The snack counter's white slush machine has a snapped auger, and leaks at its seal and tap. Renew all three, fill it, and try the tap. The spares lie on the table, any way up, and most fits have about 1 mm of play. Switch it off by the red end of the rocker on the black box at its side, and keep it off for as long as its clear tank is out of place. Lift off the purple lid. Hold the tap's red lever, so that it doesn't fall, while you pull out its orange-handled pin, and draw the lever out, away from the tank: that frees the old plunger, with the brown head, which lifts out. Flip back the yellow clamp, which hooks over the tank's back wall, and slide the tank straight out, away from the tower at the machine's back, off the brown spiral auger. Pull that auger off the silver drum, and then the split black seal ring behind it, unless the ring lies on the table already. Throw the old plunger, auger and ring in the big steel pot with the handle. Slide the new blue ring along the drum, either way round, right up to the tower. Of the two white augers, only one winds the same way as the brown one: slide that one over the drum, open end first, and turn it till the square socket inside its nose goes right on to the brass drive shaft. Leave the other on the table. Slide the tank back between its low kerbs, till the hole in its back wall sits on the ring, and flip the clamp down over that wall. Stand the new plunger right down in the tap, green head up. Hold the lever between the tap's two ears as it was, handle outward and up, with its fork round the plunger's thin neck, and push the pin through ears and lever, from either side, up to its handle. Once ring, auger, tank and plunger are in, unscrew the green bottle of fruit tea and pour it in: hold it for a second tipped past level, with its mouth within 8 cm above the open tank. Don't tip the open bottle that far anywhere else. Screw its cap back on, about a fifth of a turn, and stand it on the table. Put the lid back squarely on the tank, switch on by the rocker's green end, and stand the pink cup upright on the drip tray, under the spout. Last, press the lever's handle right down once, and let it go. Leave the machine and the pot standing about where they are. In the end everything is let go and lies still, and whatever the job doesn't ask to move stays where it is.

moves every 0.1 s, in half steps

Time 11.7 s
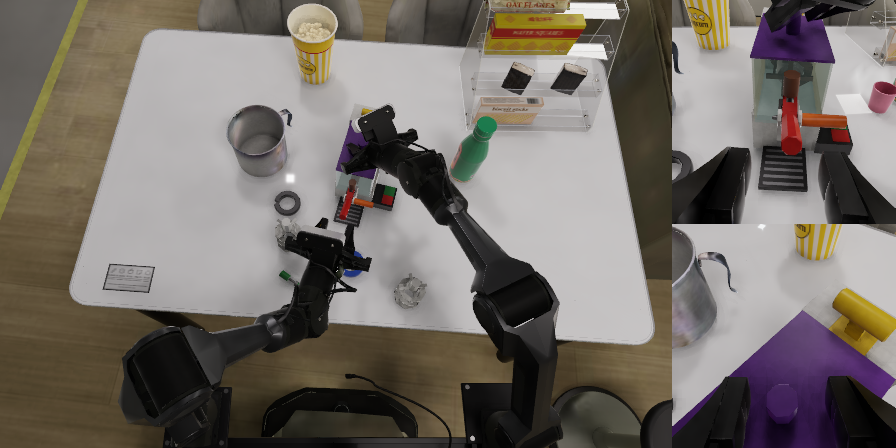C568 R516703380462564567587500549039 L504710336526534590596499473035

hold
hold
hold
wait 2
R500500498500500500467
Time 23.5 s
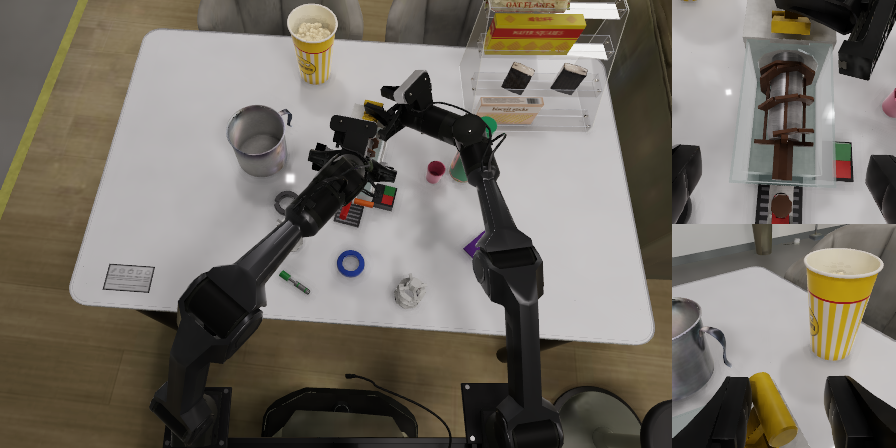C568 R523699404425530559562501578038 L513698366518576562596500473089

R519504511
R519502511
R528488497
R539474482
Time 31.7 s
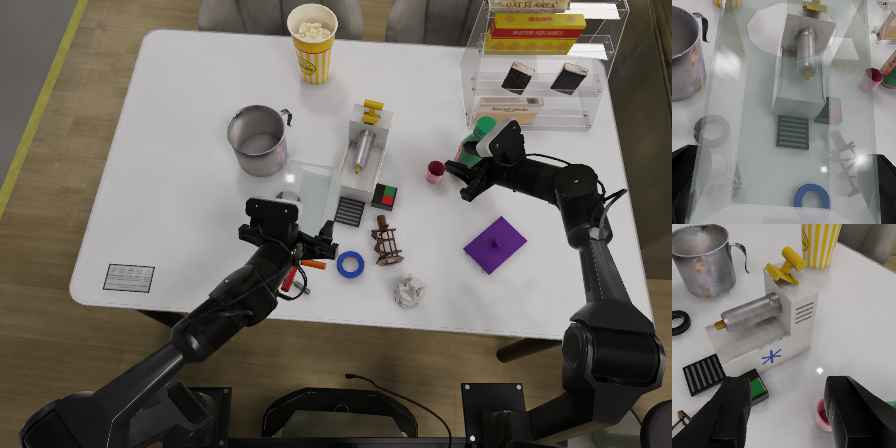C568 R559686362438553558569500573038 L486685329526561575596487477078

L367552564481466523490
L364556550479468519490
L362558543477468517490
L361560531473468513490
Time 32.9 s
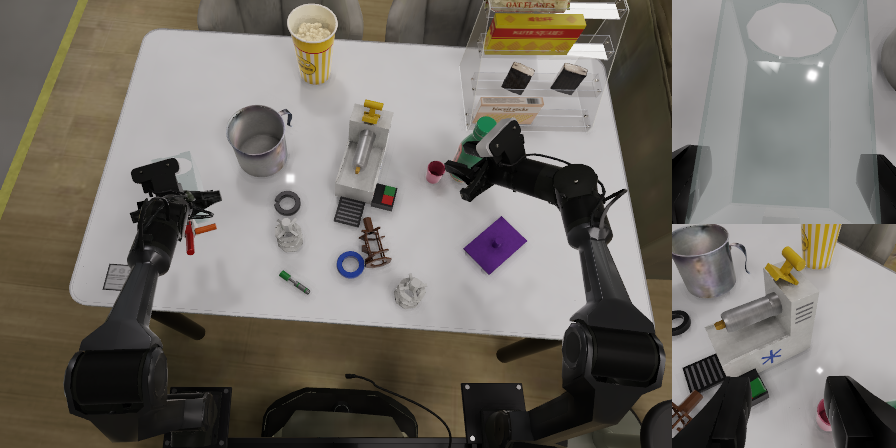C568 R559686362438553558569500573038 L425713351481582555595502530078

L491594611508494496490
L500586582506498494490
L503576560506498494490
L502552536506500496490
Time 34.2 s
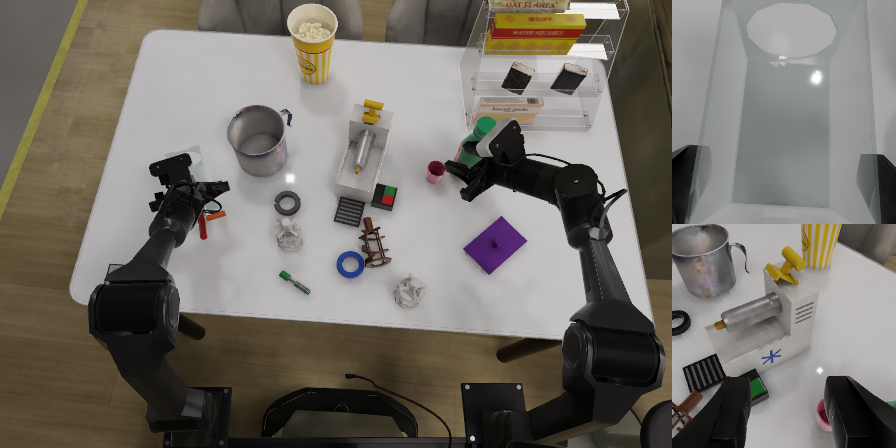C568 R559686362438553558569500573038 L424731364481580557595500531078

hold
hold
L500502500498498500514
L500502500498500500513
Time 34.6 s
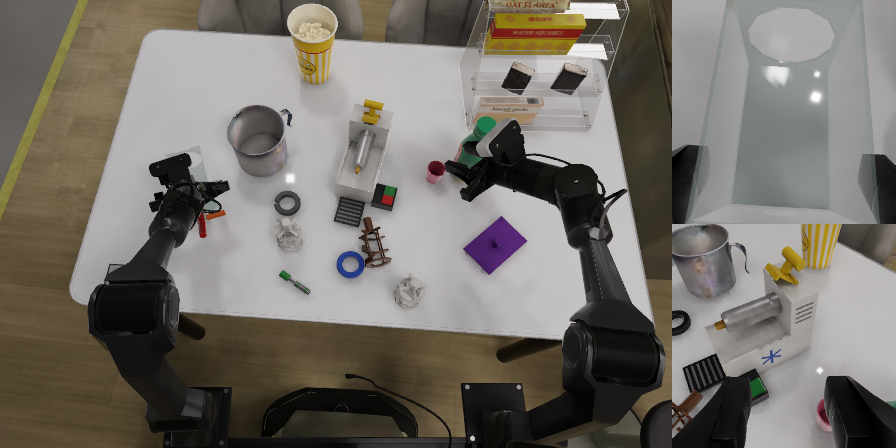C568 R559686362438553558569500573038 L424730364481580557595499532084

L500502500498500500510
hold
L500504498
L500504498
L498504496
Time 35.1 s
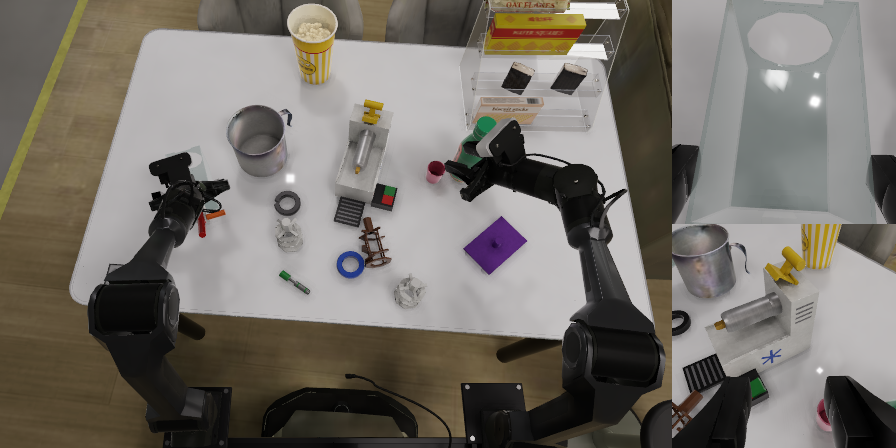C568 R559686362438553558569500573038 L424730364482580558595499531089

L501480486494498500500
L503458474492498500500
L514426465492494496500
L524402463494490492500
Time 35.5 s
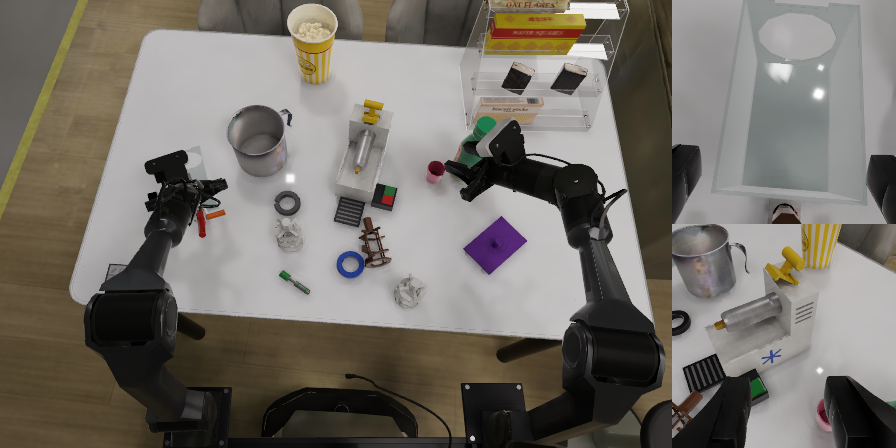C568 R559686362438553558569500573038 L424726361481582554594500533089

L560408453487476477500
L591426444478462461500
L613458435472450449500
L621480428467444443500
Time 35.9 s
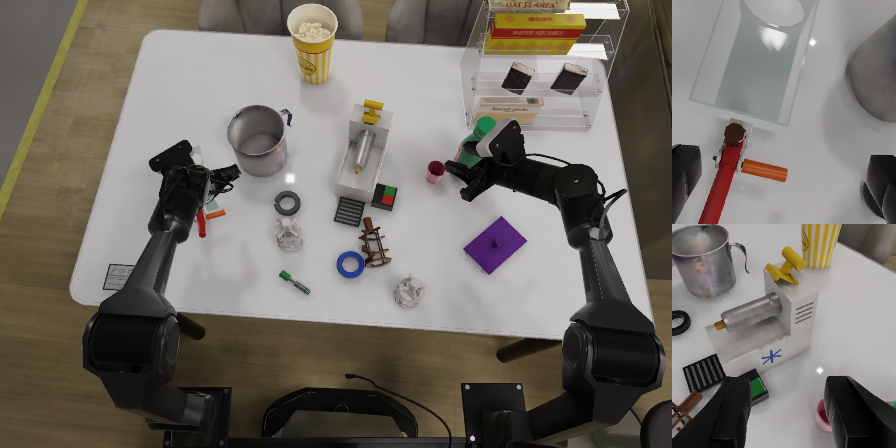C568 R559686362438553558569500573038 L439712354489590542584486552089

L621500428465442444500
L623510426465440444500
L625518428463440444500
L627524428463440442500
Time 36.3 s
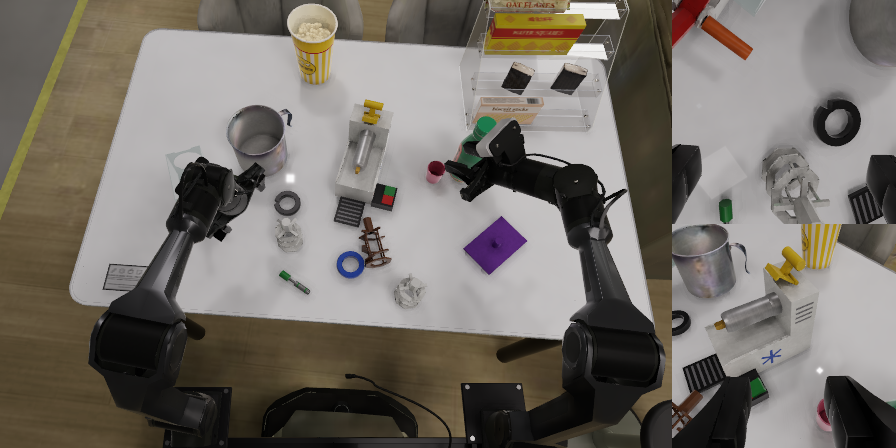C568 R559686362438553558569500573038 L459712344507596527557474578089

L629524434465440440500
L631528440467440439500
L631534436465440440500
L631538434463440438500
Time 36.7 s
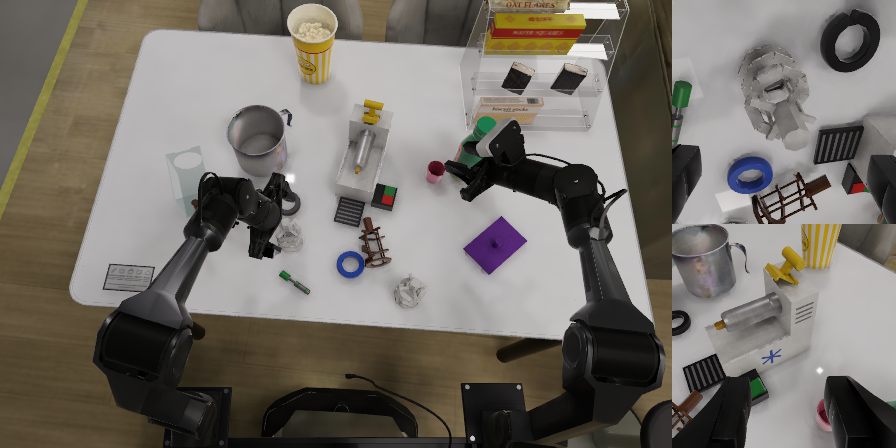C568 R559686362438553558569500573038 L480715336530594519520474594089

L629548430461440438500
L629554430459440438500
L617564436463446446493
L604568445468450451493
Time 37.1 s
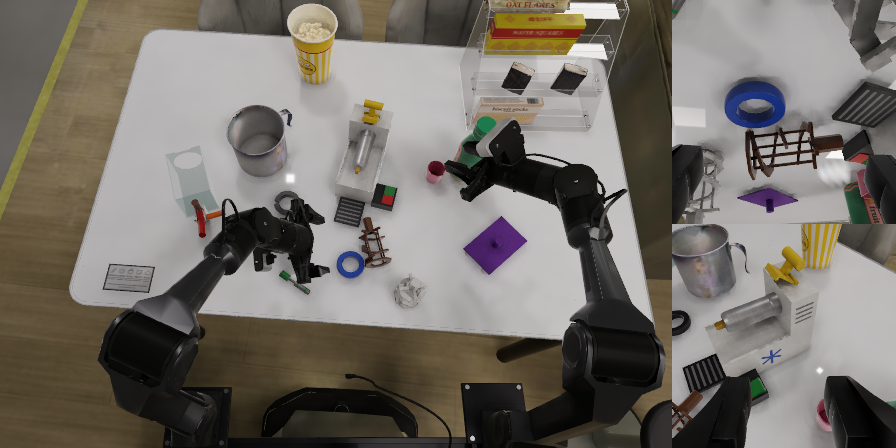C568 R559686362438553558569500573038 L499722328551584518485487598085

L580566460476460461500
L561560469481468471500
L535540478485482483500
L519524479487490489500
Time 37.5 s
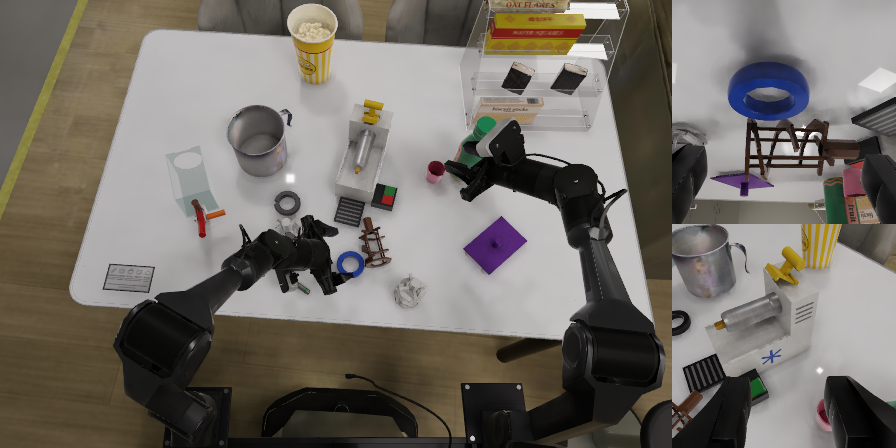C568 R559686362438553558569500573038 L507729327558577526468493595083

L513514477486498493500
L511514473486500495500
L511514473486500495500
L511514473486500495500
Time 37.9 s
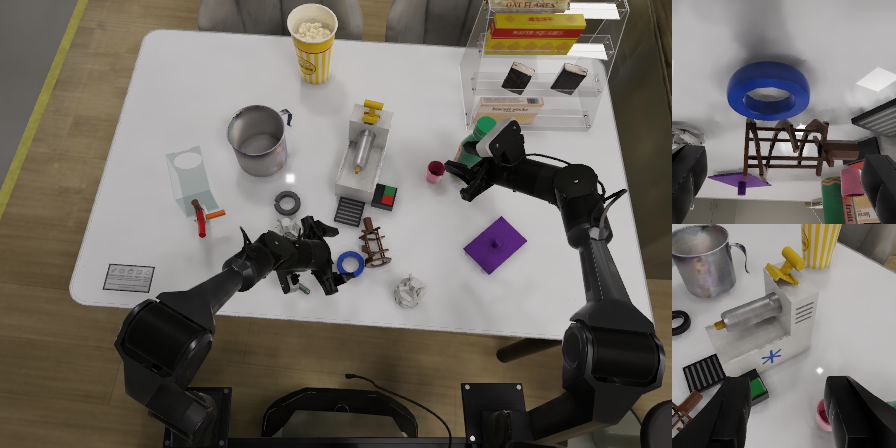C568 R559686362438553558569500573038 L508730327559577526467494594083

L509512478488500495500
L507506482490502496500
L505502488494502496500
L502500492
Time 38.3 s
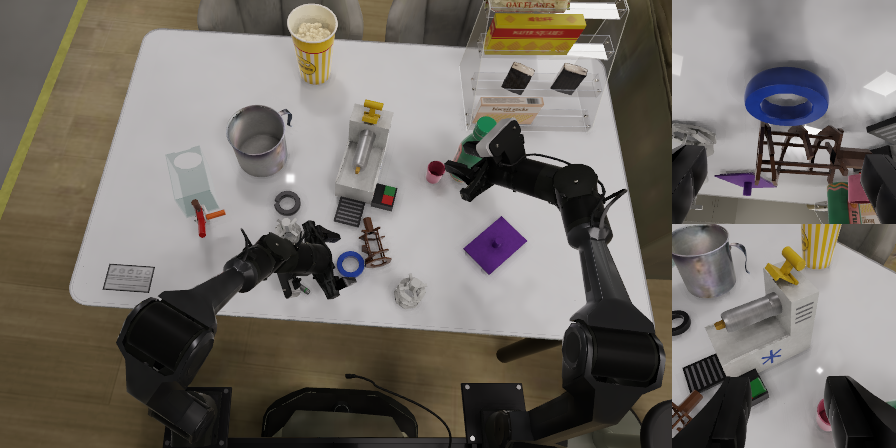C568 R559686362438553558569500573038 L509731324560577522467498594083

hold
hold
hold
hold
L508520510
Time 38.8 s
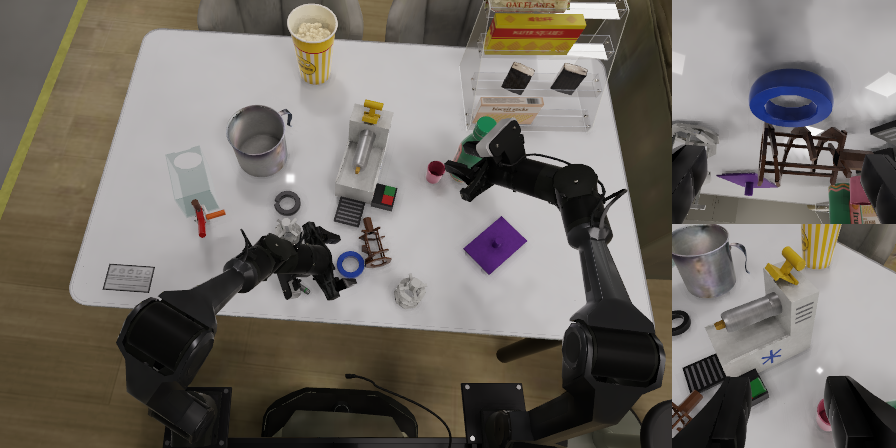C568 R559686362438553558569500573038 L509731324560577522467499594083

L517542515502500502500
L525554517
L529552519
L527538521
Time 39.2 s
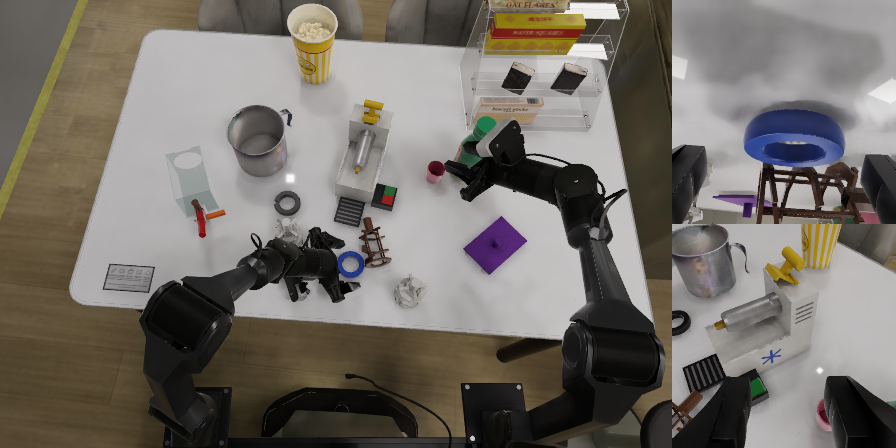C568 R559686362438553558569500573038 L512741324559578520467500595083

L525528519504500498500
L519512515
L513500511
L506496506
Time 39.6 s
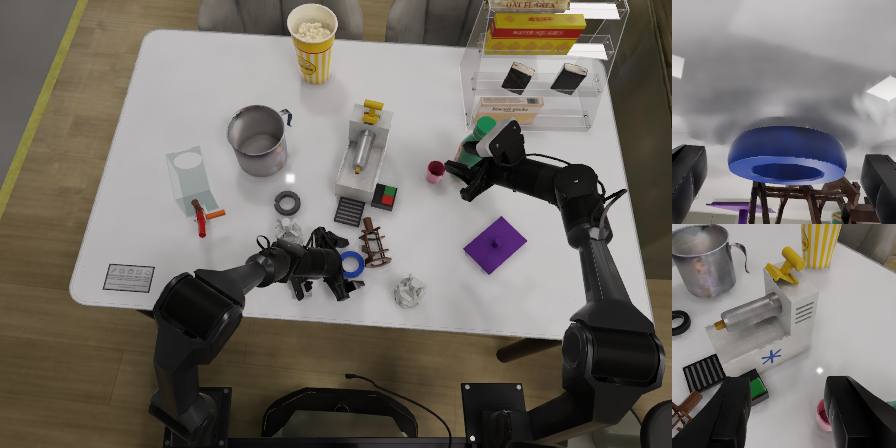C568 R559686362438553558569500573038 L514744326560577521467500594083

L504498504
L504498504
L504496504
L504498504
L504498502
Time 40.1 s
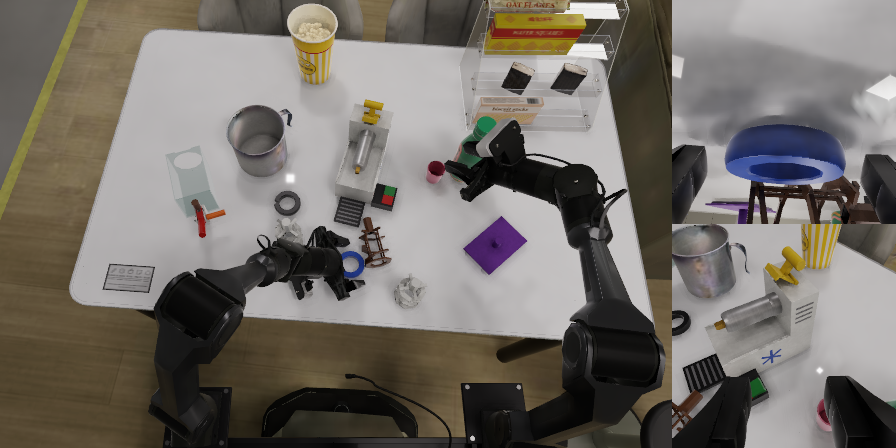C568 R559686362438553558569500573038 L514744327560577521467499594083

hold
hold
hold
hold
L500498500500500500466
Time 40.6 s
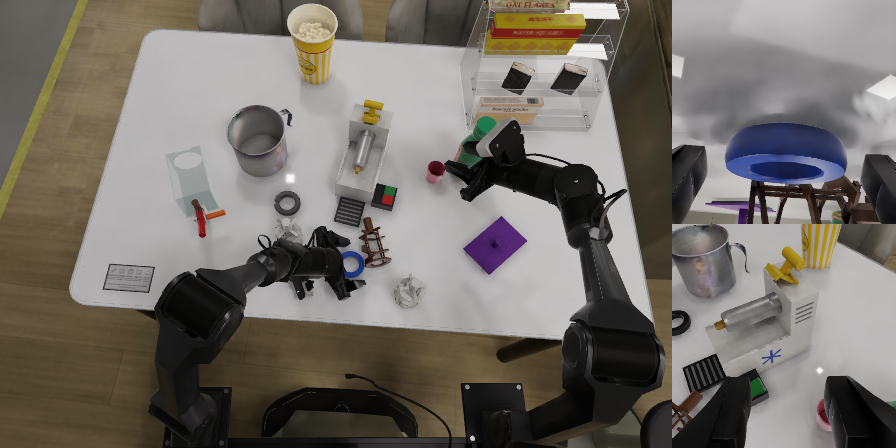C568 R559686362438553558569500573038 L514744327560577521467499594077

L500498500502500500466
L500498500502500500479
L498498500502500500489
L498500500500500500489
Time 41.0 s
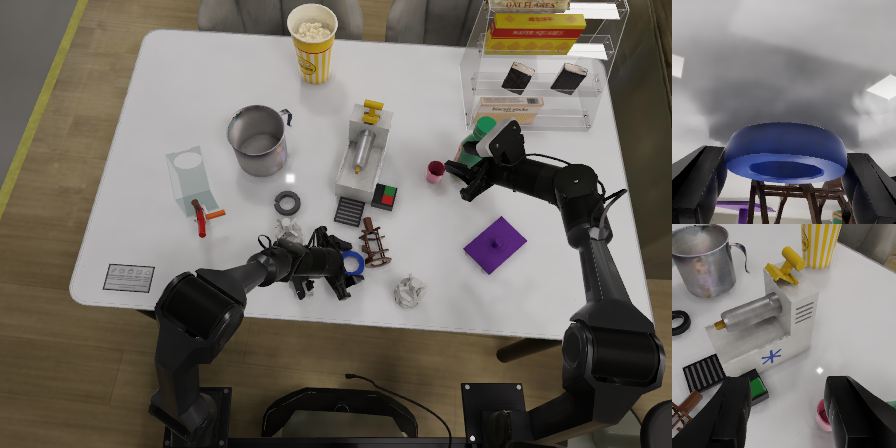C568 R559686362438553558569500573038 L514743327560577521467499595061

L498500500500500500489
L496472500502500502490
L492444498
L471408489517512515490
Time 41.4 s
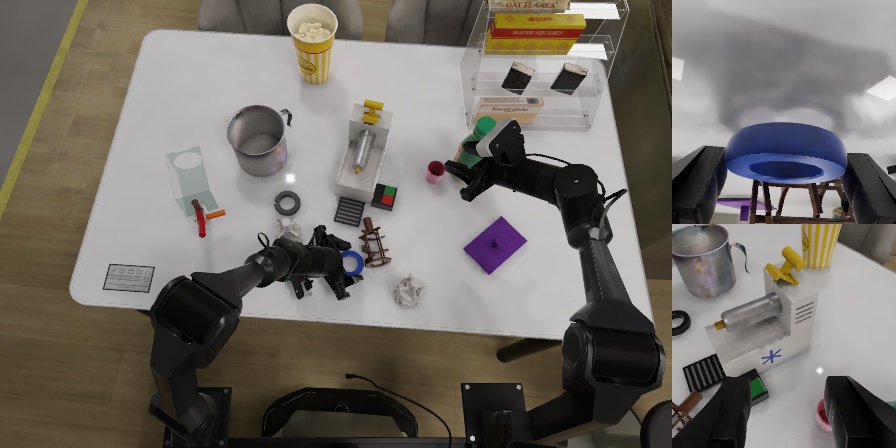C568 R559686362438553558569500573038 L513739326559578522468498595061

L451384484529524525490
L447380490542536534490
L450390498546542542490
L463412518550544544490
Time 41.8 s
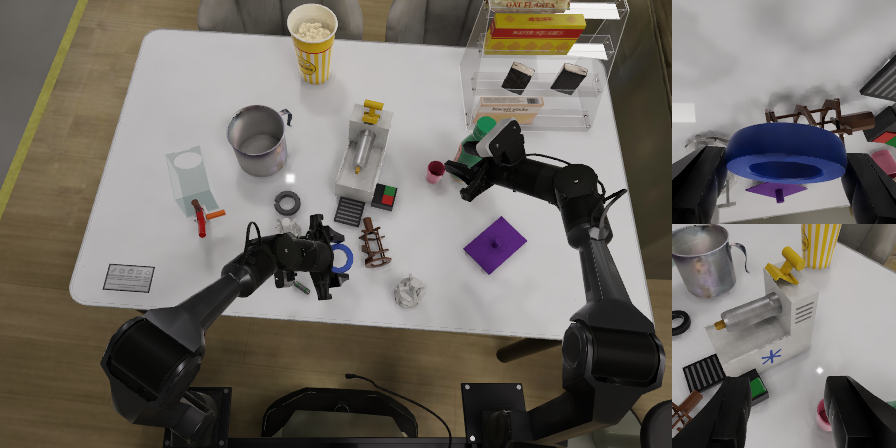C568 R559686362438553558569500573038 L506721322550583524493476597061

L475428531552546546490
L488444549556548545490
L497450556556548543490
L501454562558550543490
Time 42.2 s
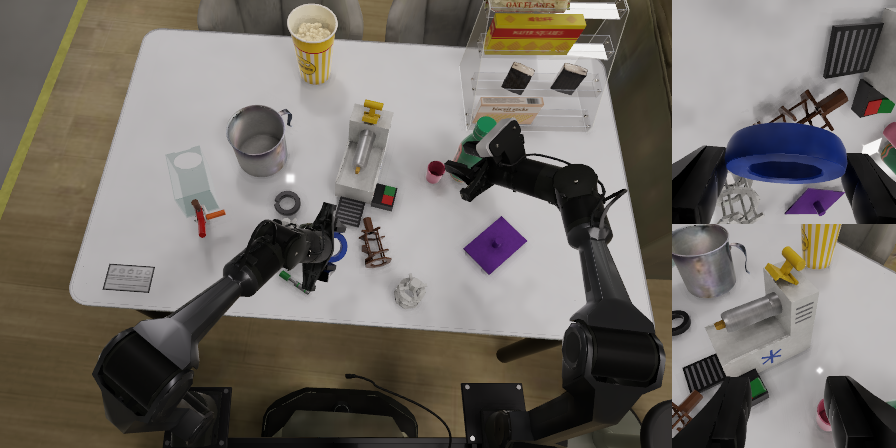C568 R559686362438553558569500573038 L504714326537587532528457586061

L505458566558552543490
L507462568558554545490
L507464568558556547490
L511458570562556545490
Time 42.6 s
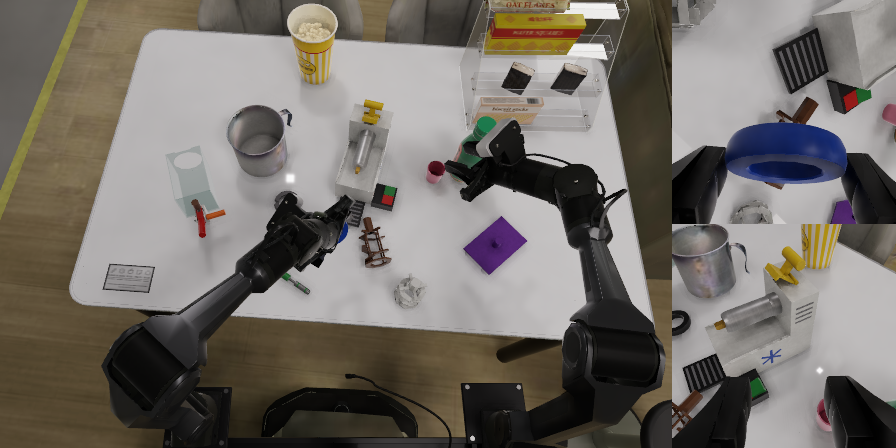C568 R559686362438553558569500573038 L503710332527586543562450561061

L517454571564558545490
L523450573566560543490
L527446573566562541490
L534452575566564543490
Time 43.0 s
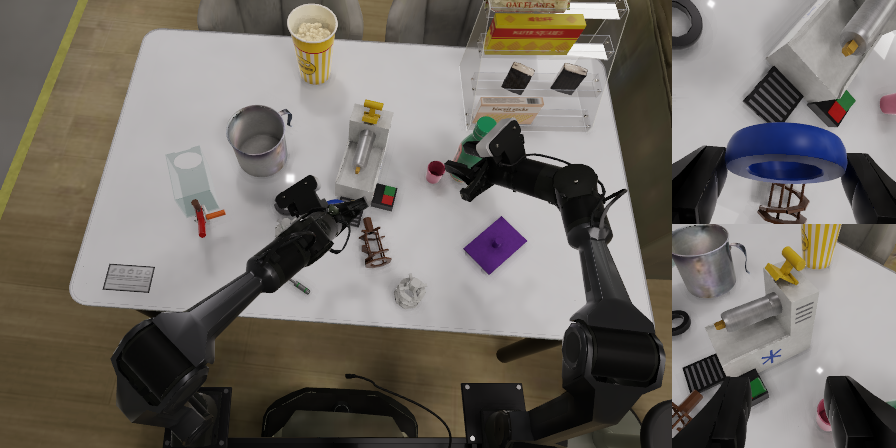C568 R559686362438553558569500573038 L503706340521580557587458527061

L538460576564564543490
L542484586560560545490
L544506592554558546490
L549526596546550542490
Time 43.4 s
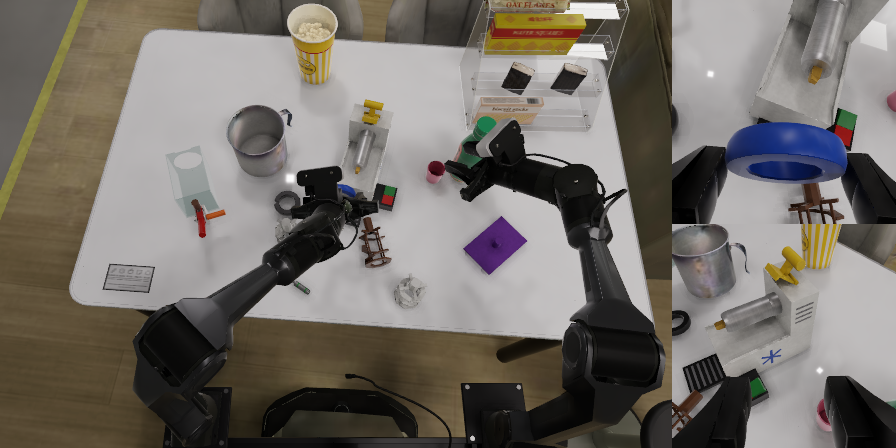C568 R559686362438553558569500573038 L505709349519572566597477498061

L551536596540544536490
L546532584531534527490
L537524572525528519490
L528498551520520509490
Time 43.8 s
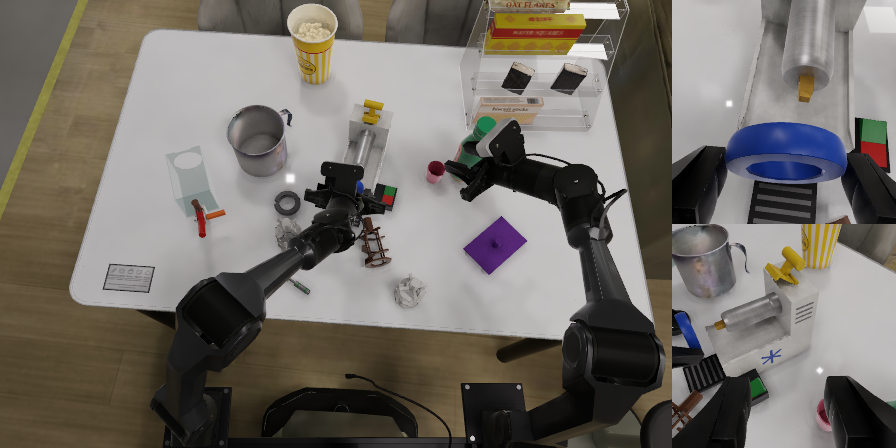C568 R559686362438553558569500573038 L510722361516569570598498480061

L522476533518516501490
L519460521516514497490
L519456519516512495490
L517456517516512497490
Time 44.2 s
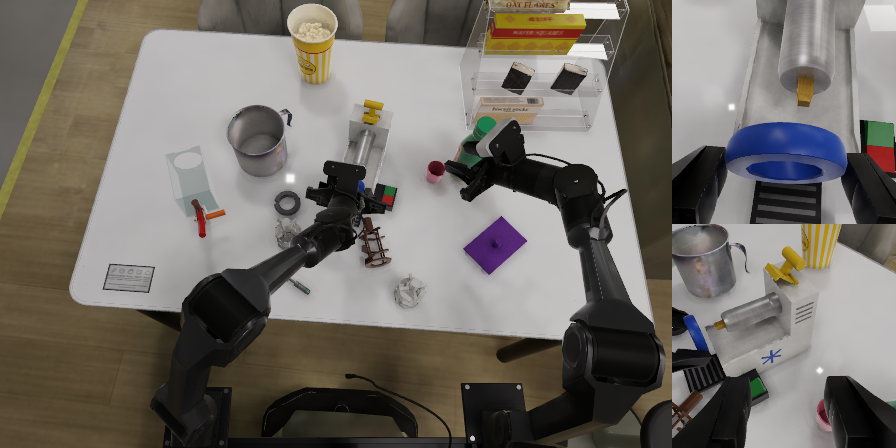C568 R559686362438553558569500573038 L510723363516569571598500478061

L517456517514512495490
L515464513512510497490
L508472510508506498490
L504480504506504500490
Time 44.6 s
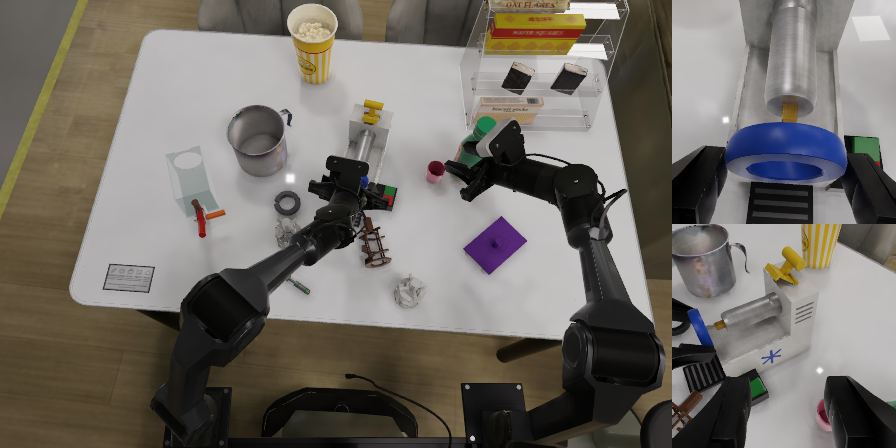C568 R559686362438553558569500573038 L512720365520565573597500474061

L502486502
L500494500
hold
hold
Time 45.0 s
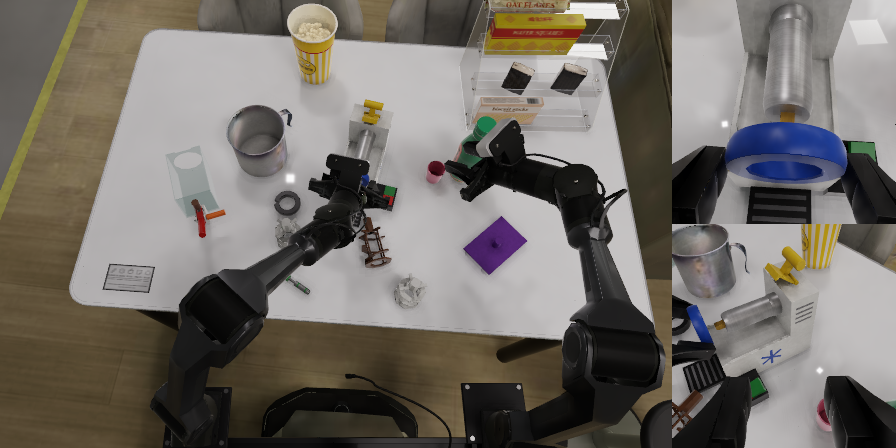C568 R559686362438553558569500573038 L513718365521564574596500473061

hold
L504504508500500498490
L509506514502502498490
L511508516
L511514512
L505522512
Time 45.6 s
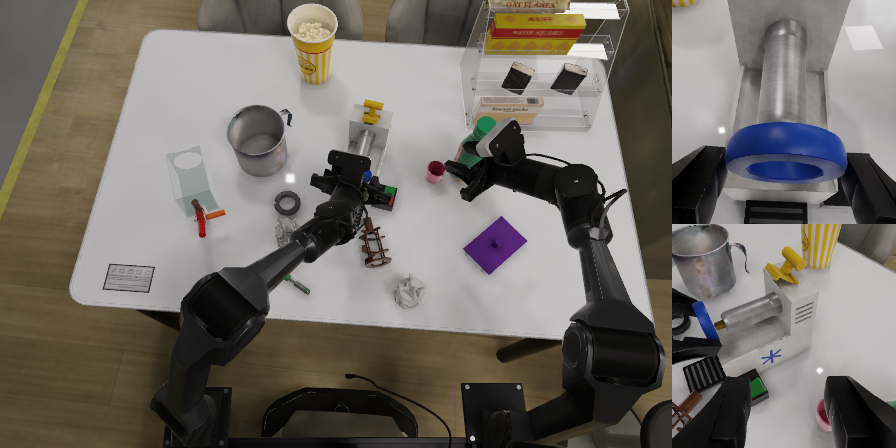C568 R559686362438553558569500573038 L514717367522562575596499472061

L503524512
L501524514
L499522514498498502490
L500518510
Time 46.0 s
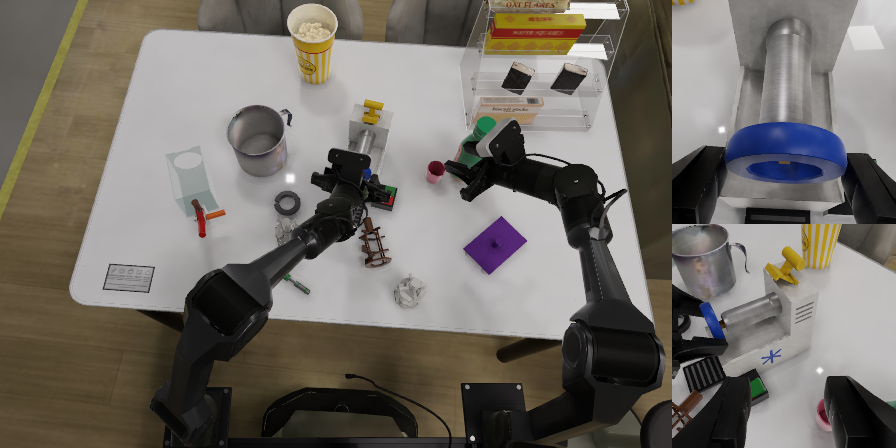C568 R559686362438553558569500573038 L514719369522562575596499473061

L500516506
L500514502
L498514500
L498512500
L498512500
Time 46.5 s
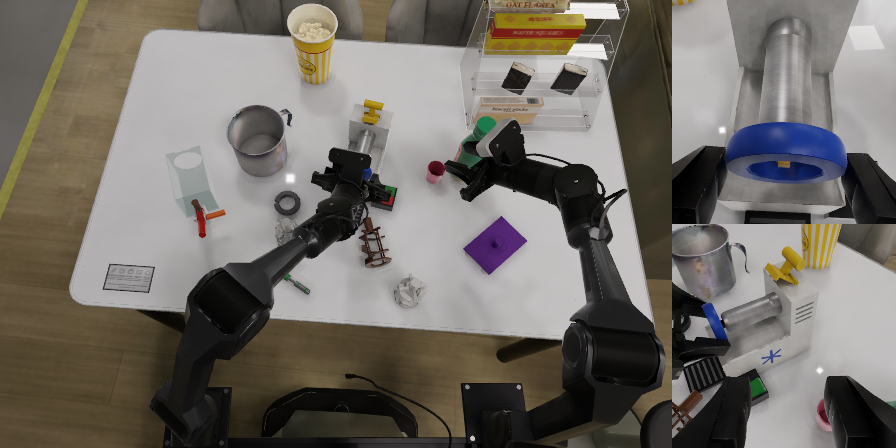C568 R559686362438553558569500573038 L514720370522562575596499473061

L498512500
L498508500
hold
hold
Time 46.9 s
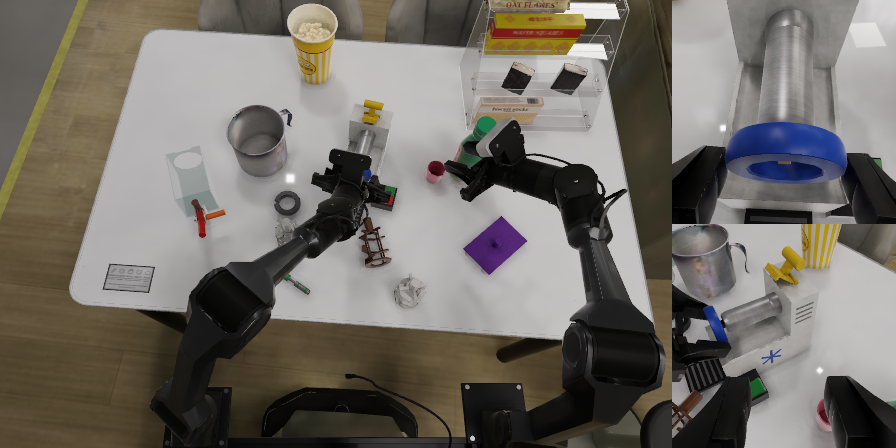C568 R559686362438553558569500573038 L514721370522563575596500473061

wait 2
L500500506
L501500512500498498490
L503500516
L503504516500496498490
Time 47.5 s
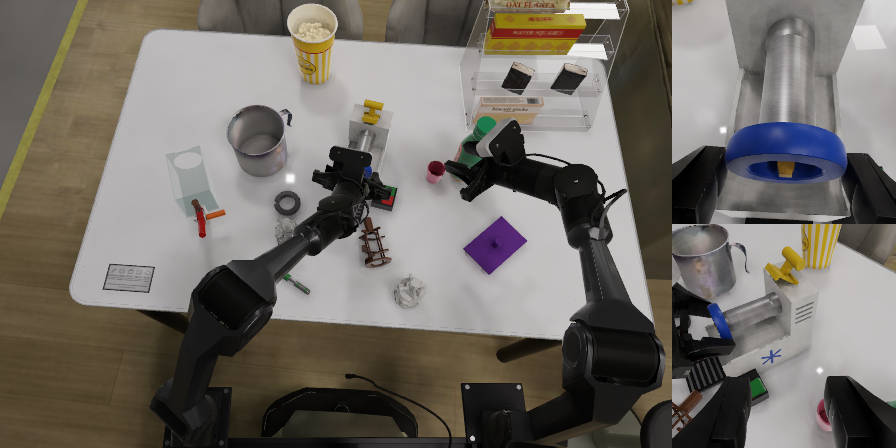C568 R559686362438553558569500573038 L515721372521562575596500473061

L502504510
L500502504
hold
hold
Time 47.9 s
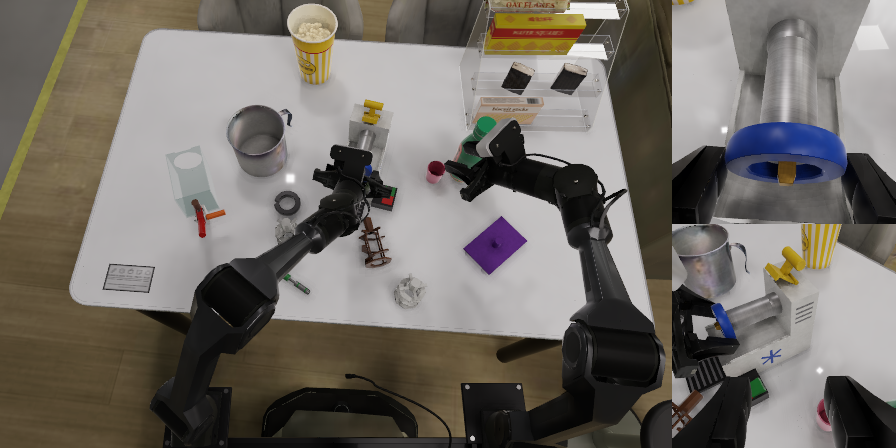C568 R559686362438553558569500573038 L515721373521562575597500474061

hold
L507494526
L514490549
L523484569502502498490
L528480577502506496490
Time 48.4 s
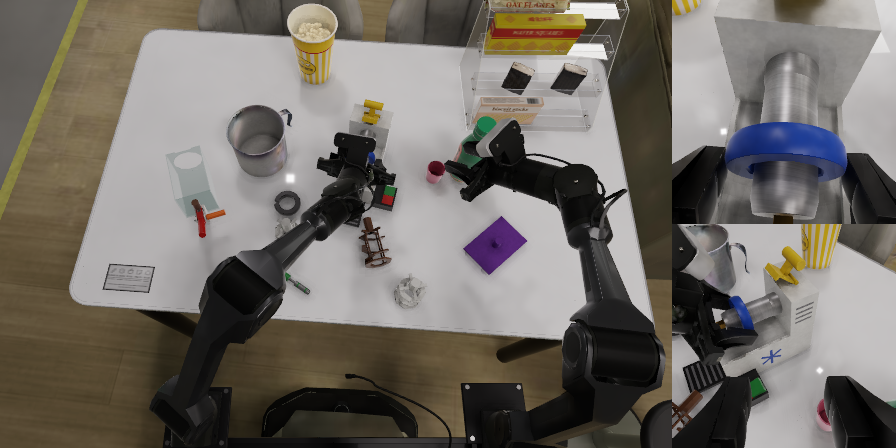C568 R559686362438553558569500573038 L517721381520562576597499475061

L525482571502506498490
L521486563
L516492545500504500490
L514498533500504500490
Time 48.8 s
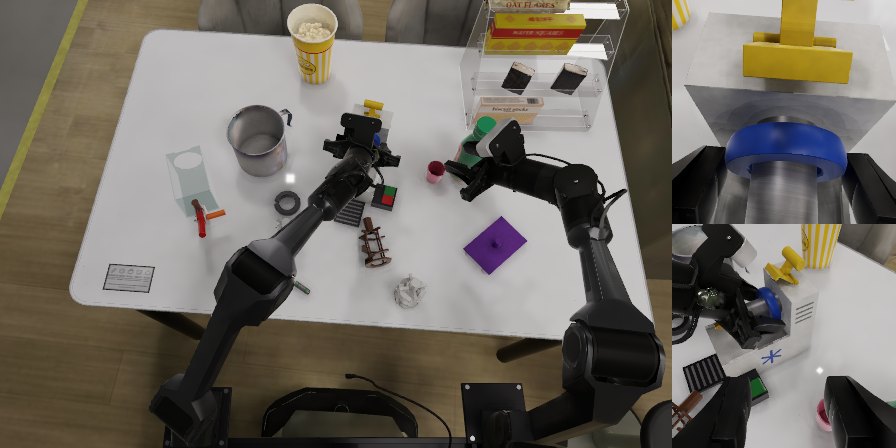C568 R559686362438553558569500573038 L520721391520564574597499474061

L507496520
L504496510
L504496504
L504496504
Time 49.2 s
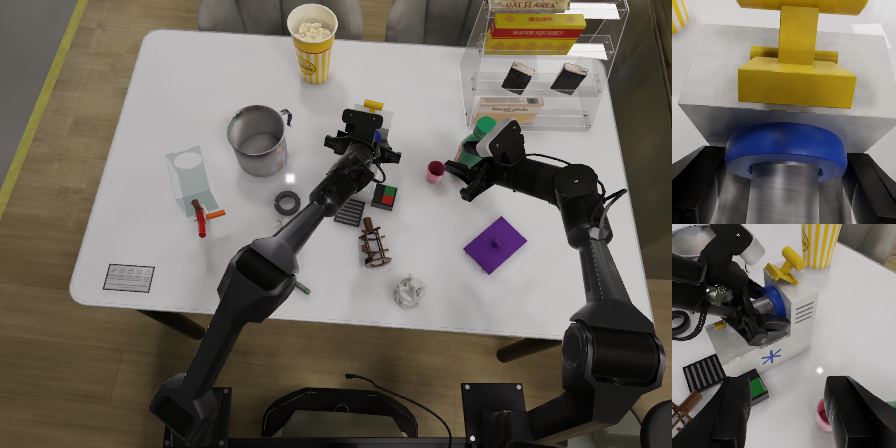C568 R559686362438553558569500573038 L520721392520564574597500474061

L504496504
L504496504
L504496504
L504496504
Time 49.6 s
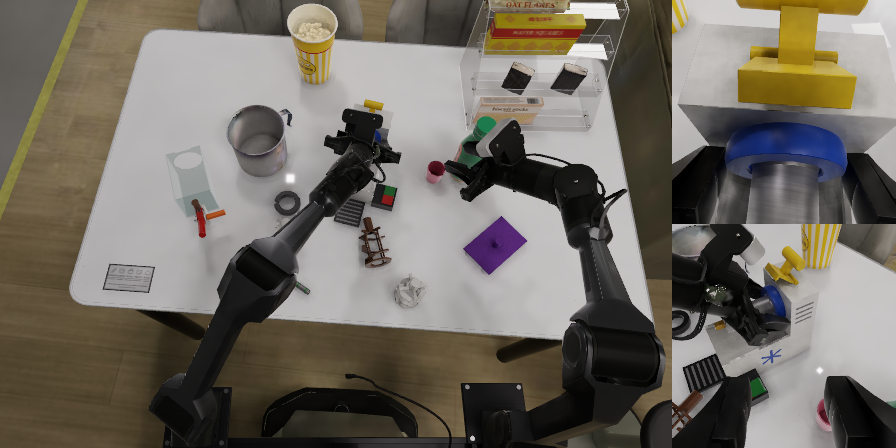C568 R559686362438553558569500573038 L520721392520564574596500474061

L504496504
L502496504
L502496502
L504496502
L504496504
L502496502502500498518
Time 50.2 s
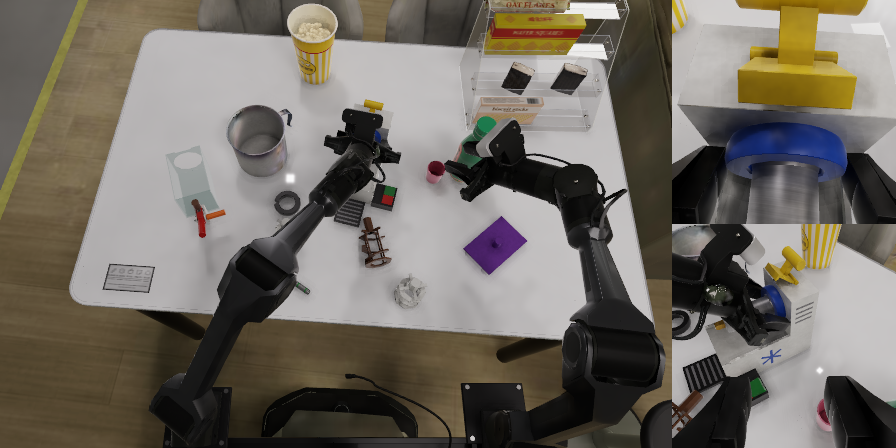C568 R559686362438553558569500573038 L520721392520564574596500473063

L502496502502500498518
L504496502502500498513
L504492500
L504490500
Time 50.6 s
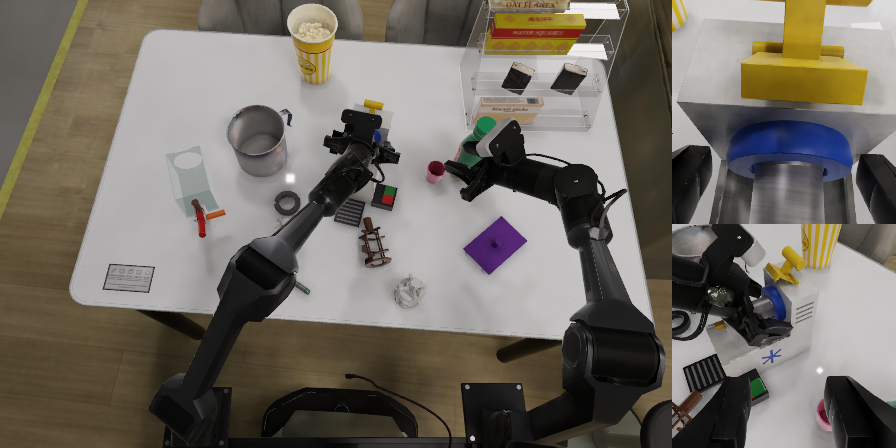C568 R559686362438553558569500573038 L520722392521564574596500473078

L504492500
L504492500
L499478484500500500500
L496464466498500500500
L489442442488494499500
L488422424482490497500
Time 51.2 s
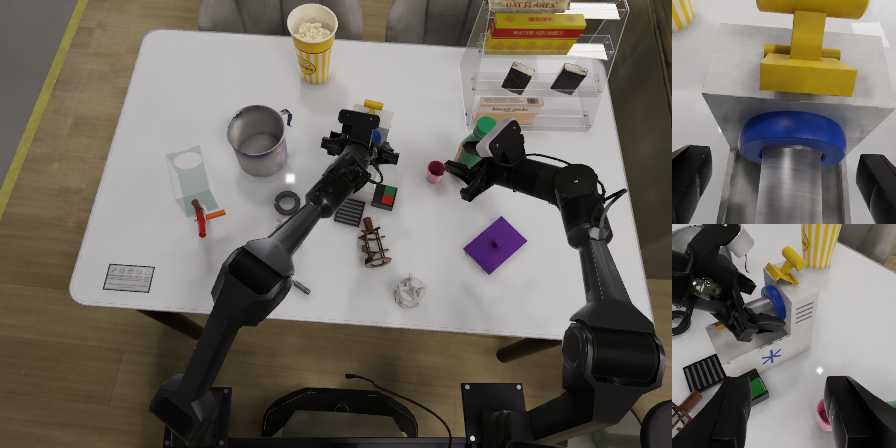C568 R559686362438553558569500573038 L519717388520565573597498475078

L503434398465486488500
L516458375451486478500
L524494379449486474500
L527518389451488476500
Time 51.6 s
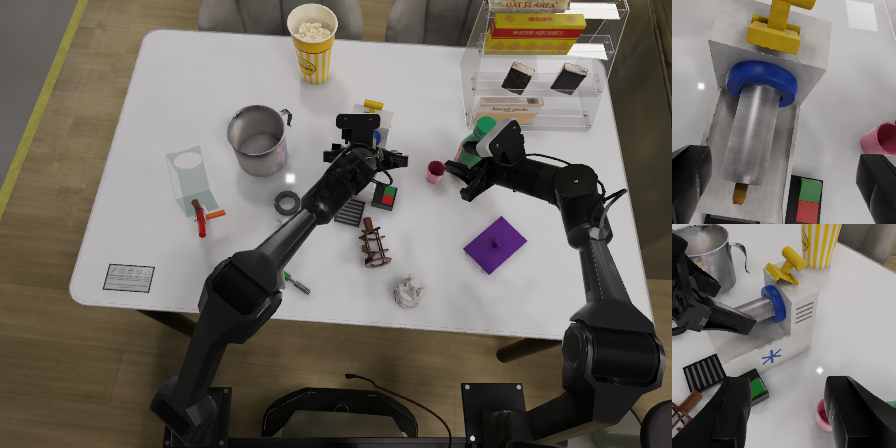C568 R559686362438553558569500573038 L521707373524575561597481485078

L524530407459490480500
L520534415461492484500
L520542405457490484500
L519548389449488484500
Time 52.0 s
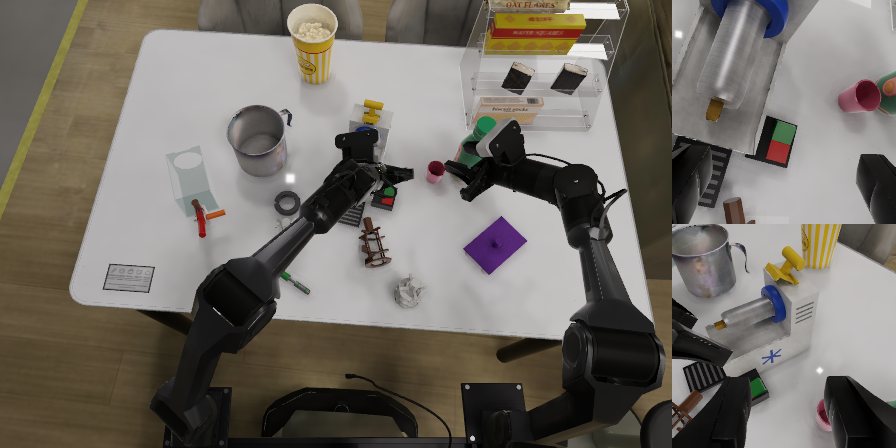C568 R559686362438553558569500573038 L525710361530582549595468496078

L510574371439486489500
L501596360432486495500
L490598374438488503495
L483592389446492509495
